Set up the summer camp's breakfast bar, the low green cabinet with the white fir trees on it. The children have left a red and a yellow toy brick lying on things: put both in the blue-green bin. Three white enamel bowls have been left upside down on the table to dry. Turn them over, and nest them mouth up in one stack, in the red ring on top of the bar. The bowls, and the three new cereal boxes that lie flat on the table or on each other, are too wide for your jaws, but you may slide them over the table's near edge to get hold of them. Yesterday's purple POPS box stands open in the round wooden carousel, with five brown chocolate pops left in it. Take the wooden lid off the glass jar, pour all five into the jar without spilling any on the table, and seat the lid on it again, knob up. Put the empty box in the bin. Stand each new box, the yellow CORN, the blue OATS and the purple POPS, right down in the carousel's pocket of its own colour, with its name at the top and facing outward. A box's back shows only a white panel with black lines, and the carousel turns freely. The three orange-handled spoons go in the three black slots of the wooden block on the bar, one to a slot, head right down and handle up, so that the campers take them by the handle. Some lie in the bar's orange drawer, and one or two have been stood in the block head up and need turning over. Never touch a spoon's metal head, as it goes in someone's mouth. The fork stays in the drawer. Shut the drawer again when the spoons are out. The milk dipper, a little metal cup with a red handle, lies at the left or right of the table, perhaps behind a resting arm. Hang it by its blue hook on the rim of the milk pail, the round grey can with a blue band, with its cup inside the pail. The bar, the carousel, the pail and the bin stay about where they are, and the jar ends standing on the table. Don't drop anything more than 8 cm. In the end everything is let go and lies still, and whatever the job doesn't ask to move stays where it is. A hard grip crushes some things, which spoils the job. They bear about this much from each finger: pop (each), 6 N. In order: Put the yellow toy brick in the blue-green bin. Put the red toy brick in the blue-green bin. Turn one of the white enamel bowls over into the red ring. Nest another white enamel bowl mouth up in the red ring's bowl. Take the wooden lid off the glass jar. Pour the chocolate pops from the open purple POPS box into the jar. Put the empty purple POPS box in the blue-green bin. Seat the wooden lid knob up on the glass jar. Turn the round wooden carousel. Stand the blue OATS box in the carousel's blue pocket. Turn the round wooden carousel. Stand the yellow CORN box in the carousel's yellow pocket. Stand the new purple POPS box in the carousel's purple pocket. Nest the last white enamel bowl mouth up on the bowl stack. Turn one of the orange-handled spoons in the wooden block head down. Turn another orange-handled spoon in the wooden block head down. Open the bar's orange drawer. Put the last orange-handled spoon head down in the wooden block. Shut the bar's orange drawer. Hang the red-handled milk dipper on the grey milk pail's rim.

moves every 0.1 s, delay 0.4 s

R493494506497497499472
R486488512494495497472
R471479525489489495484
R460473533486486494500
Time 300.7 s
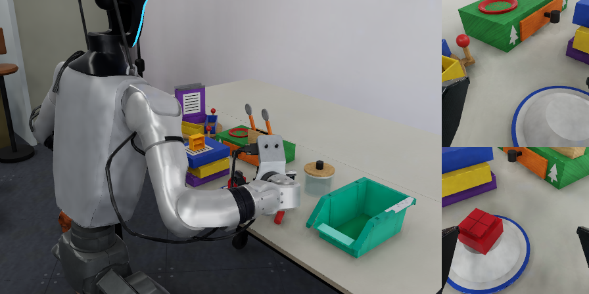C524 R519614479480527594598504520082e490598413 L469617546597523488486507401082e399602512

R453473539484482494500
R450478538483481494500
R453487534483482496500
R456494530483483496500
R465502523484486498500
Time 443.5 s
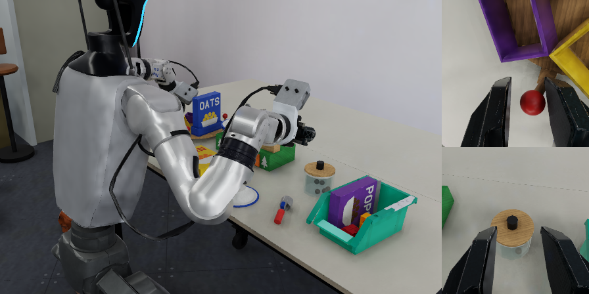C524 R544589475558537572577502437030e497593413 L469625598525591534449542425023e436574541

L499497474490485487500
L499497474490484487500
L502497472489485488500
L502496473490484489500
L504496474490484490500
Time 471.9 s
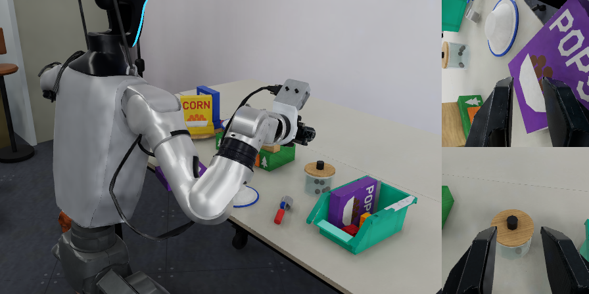C524 R544589475558537572577502437030e497593413 L470616508572542445450587501020e399581529

L475516508503495478500
L478523500502496482500
L483528493500497486500
L491531486499498492500
L496530481498500496500
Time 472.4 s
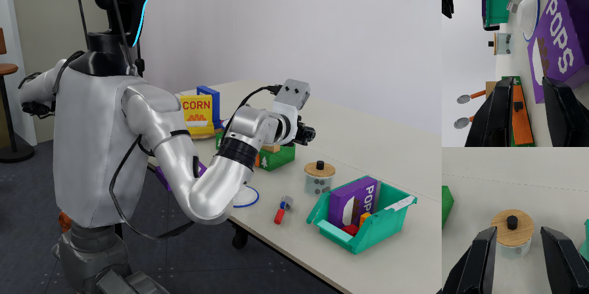C524 R544589475558537572577502437030e497593413 L462617512587515452484599502020e392587520

L498520485
L496512491
L496505495
L497503496
L497503496
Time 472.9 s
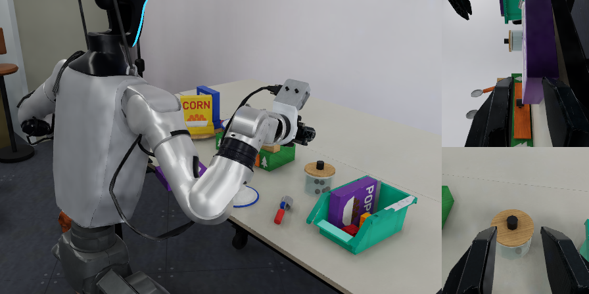C524 R544589475558537572577502437030e497593413 L460627508589501455500600501020e393595513

L497503496
L498502497
L499501498
hold
hold
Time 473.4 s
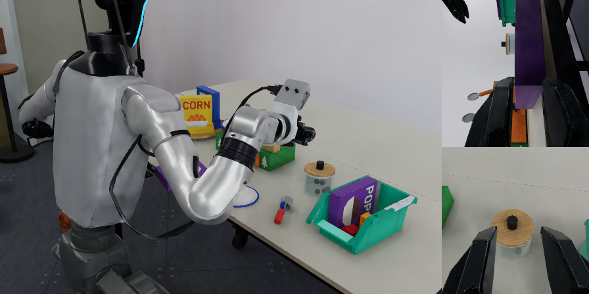C524 R544589475558537572577502437030e497593413 L459628508589501454499600501020e393596513

L500500500499500501517
L500500500499500501517
L500500500499500500510
hold
L508500496
L515500491
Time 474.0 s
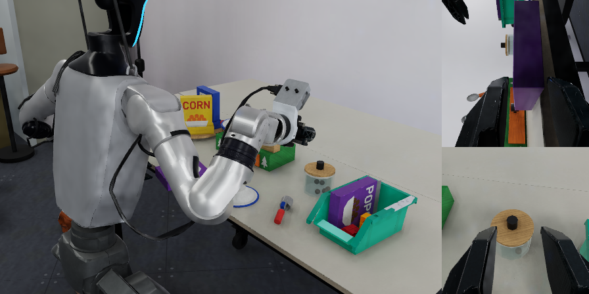C524 R544589475558537572577502437030e497593413 L459628507589502454499600501036e393596513

L523500486
L527499485
L526499485e509509500
L522499487e508507501
L513499492
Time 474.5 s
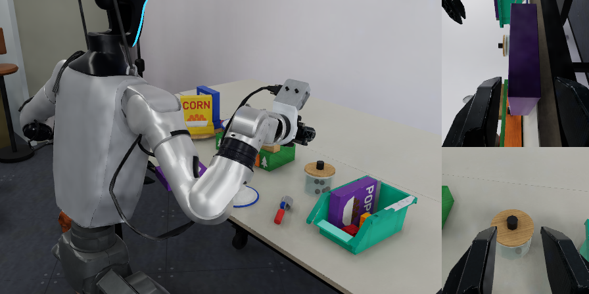C524 R544589475558537572577502437030e497593413 L463629505589502455498600500036e395598512

L507499496
L502498498
L502498499
L502497499
L502498499
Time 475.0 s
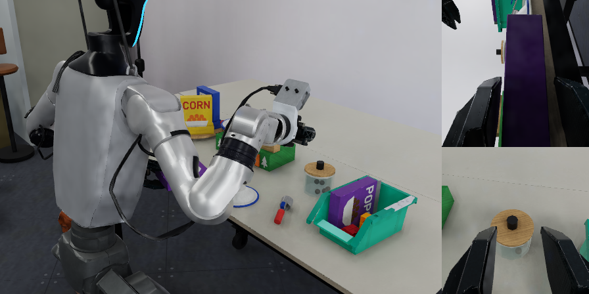C524 R544589475558537572577502437030e497593413 L470629500589502454497600500036e398601511

L502498500
hold
hold
hold
hold
L500500500501500501463
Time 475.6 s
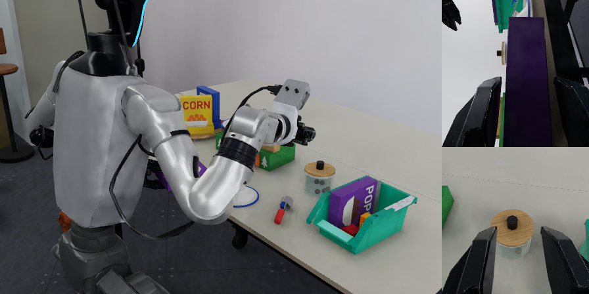C524 R544589475558537572577502437030e497593413 L471629500589501454498600500036e398601511

L500500500500500501463
L500501500501500501476
L499501500500500501476
L499501501500500501476
hold
hold
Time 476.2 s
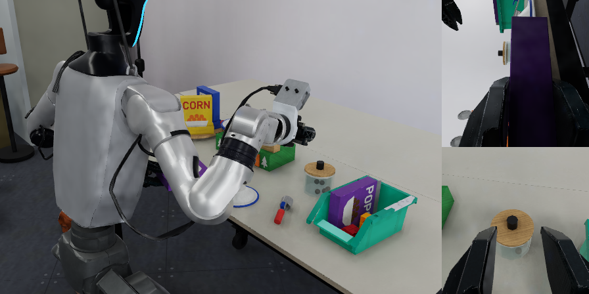C524 R544589475558537572577502437030e497593413 L471628500589501454499600500024e398601511

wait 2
L500490501
L500479502500499501490
L504471511496495503490
L509468518492491504490
L513469533488484508490
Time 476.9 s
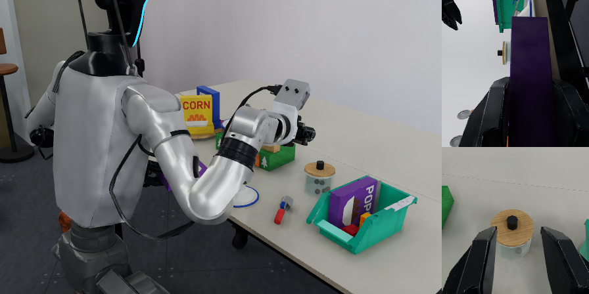C524 R544589475558537572577502437030e497593413 L471628500589503454497600500024e397600511

L513471541485480511490
L512471549481475514490
L512470553479473515490
L507467557476470516490
L502466559474468517490
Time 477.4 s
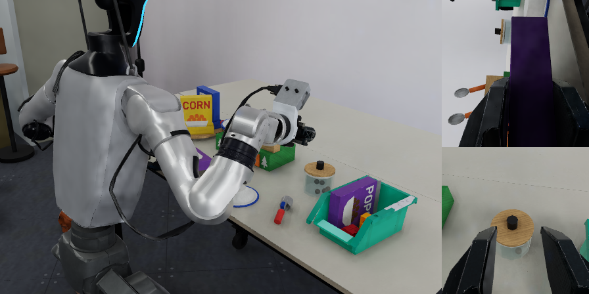C524 R544589475558537572577502437030e497593413 L473620510594513468482598488024e393595513

L491465556472468515490
L482465553472469513490
L470466545474471508490
L463466539476474504490
L462468535477474499490
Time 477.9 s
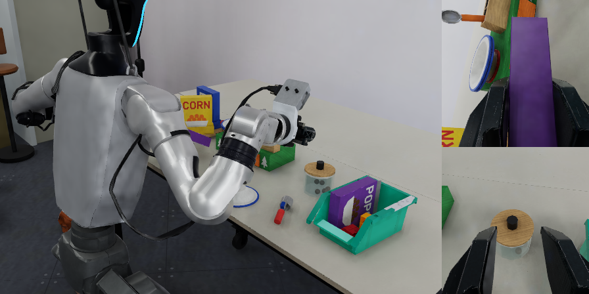C524 R544589475558537572577502437030e497593413 L474609534593535502471579445024e388587515

L466469537478473496490
L474474541476468494490
L480478547474464493490
L489484551473461492490
L494489550473460492490
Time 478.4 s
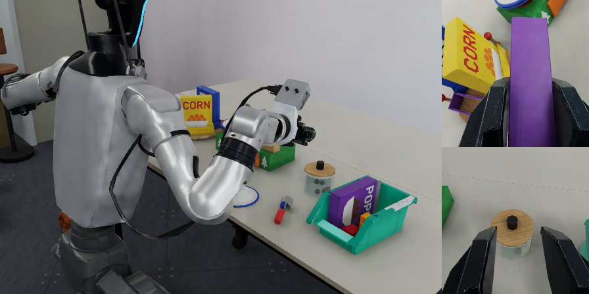C524 R544589475558537572577502437030e497593413 L459598549585549520494546411024e385581515

L499495544476464493490
L501502537476468495490
L504506534478471495490
L506506533479471495490
L508506536479469494490
